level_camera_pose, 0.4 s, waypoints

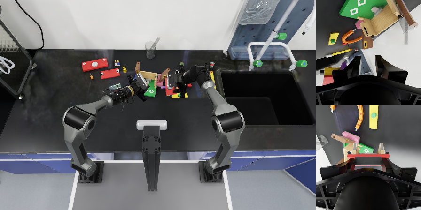R 106 828 602, -35 87 35, 3 38 -92, 58. L -55 873 637, 54 48 69, -55 -42 72, 29. Camera 1038, 2 87 50, 100 -2 0
R526707401465587535503538408058 L486718409554548569445458572029

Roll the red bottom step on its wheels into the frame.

R528708401468588536519543412017 L499717402572542556463456582028
